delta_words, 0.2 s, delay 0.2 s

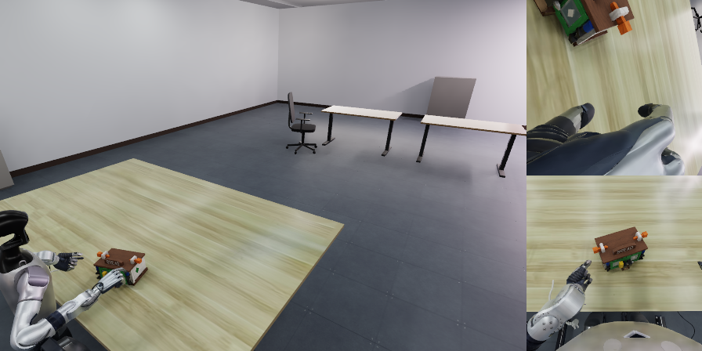R -608 898 937, 15 63 76, 54 -70 47, 40, tips -2 70 136, 0 124 134, -12 81 87, -26 81 86, -39 85 77. L -920 956 1144, 83 8 56, -37 82 43, 40, tips 0 71 135, 0 126 135, 12 82 88, 27 82 88, 40 85 79. Camera 1109, 0 41 91, 100 0 0

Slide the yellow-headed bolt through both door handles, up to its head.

R right 2 up 4 near 1 tipright 1 open 5t500500500i500500500m500500500r500500500 L left 21 up 16 away 14 tipaway 14 cw 4 tipleft 12 open 4t500500500i500500500m500500500r500500500l500500500
